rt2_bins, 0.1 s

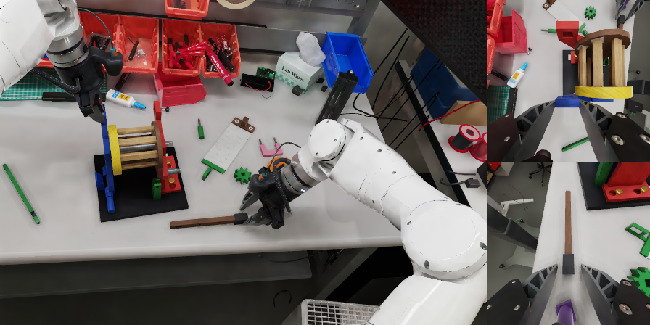R 461 -174 23, -10 47 -88, 98 18 -1, 37. L 580 172 185, 6 -22 -97, -96 -28 1, 34. Camera -15 -8 858, 60 -15 -79, 0 -98 18

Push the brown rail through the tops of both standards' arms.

0 128 129 126 128 128 128 144 128 128 128 128 128 128 255
